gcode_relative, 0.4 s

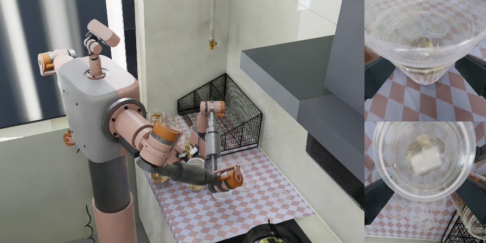R 389 -130 126, 1 0 -100, 11 99 0, 76. L 345 -105 80, 50 -59 -64, -76 -65 0, 78. Camera -549 -1267 1354, 49 67 -56, 81 -59 0

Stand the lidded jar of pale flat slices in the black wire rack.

T1 G91 G1 X-0.6 Y0.7 Z-5.3 A0.0 B0.0 C0.0 S70.1
T2 G91 G1 X0.0 Y0.0 Z0.0 A0.0 B0.0 C0.0 S70.6
